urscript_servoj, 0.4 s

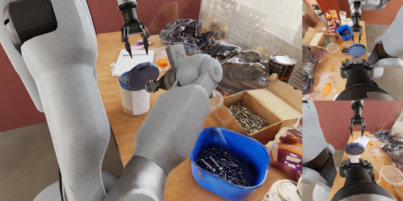R joints -57 39 6 126 17 -32 -68, 262 -23 213, -8 81 -58, 100 9 -1, 41. L joints 97 7 -57 -136 -55 41 46, 268 126 266, 4 -54 -84, -100 -9 1, 63. Camera 27 -646 653, 28 75 -60, 94 -35 0
servoj([-1.0031, 0.6852, 0.1051, 2.2010, 0.2982, -0.5537, -1.1889]) # right
rq_move(152) # right
servoj([1.7007, 0.1239, -1.0026, -2.3690, -0.9576, 0.7172, 0.8111]) # left
rq_move(96) # left

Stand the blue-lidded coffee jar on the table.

servoj([-0.8366, 0.6446, -0.0040, 2.2529, 0.3077, -0.6944, -1.1734]) # right
rq_move(154) # right
servoj([1.6741, 0.8332, -0.9209, -2.3888, -1.4650, 0.7130, 0.4016]) # left
rq_move(99) # left
